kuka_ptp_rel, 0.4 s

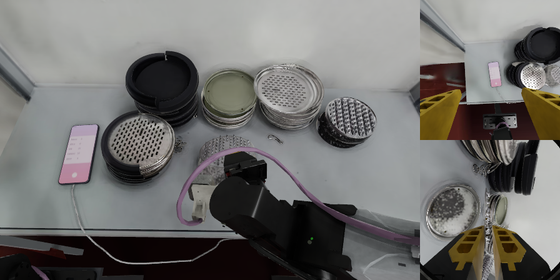R joints 68 82 31 8 44 -56, 226 -49 111, 84 24 -49, 48 13 87, 10. L joints 12 76 97 -83 6 12, 272 348 323, 47 -1 -88, -3 -100 -1, 94. Camera 34 -3 541, 49 0 -87, 1 -100 1

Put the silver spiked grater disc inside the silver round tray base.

R: GRIP(0.0)
